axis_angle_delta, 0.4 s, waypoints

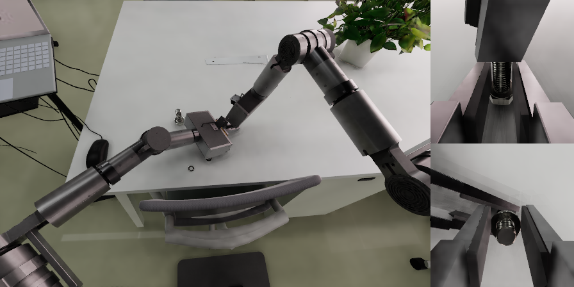R 605 -39 52, 20 19 -96, 70 -72 1, 18. L 601 -33 18, 39 -86 -34, -91 -42 0, 11. Camera 207 97 560, 52 -9 -85, -10 -99 5

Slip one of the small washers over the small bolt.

right position: 0.0 -0.1 -0.2; rotation: -0.03 -0.13 0.99 0.5; gripper: 2.8
left position: 0.0 0.0 0.0; rotation: -0.99 0.16 -0.01 0.1; gripper: 0.2
